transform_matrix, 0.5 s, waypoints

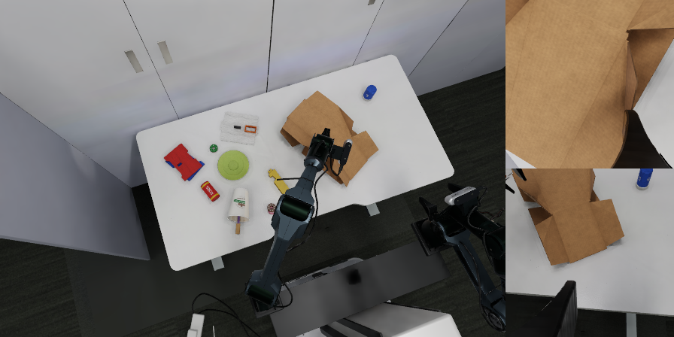R 94 -292 346, 77 9 -64, 12 -99 0, 100. L 380 -59 183, 17 -25 -95, -77 56 -29, 31. Camera 48 321 1455, 26 -9 -96, -32 -95 0
right matrix: 0.632 0.116 0.766 0.094 0.071 -0.993 0.092 -0.292 0.771 -0.003 -0.636 0.346; gripper: 0.100
left matrix: -0.610 -0.774 0.169 0.380 -0.786 0.565 -0.253 -0.059 0.100 -0.287 -0.953 0.183; gripper: 0.031

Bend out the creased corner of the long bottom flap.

left matrix: -0.638 -0.752 0.169 0.386 -0.764 0.590 -0.260 -0.080 0.095 -0.295 -0.951 0.133; gripper: 0.030
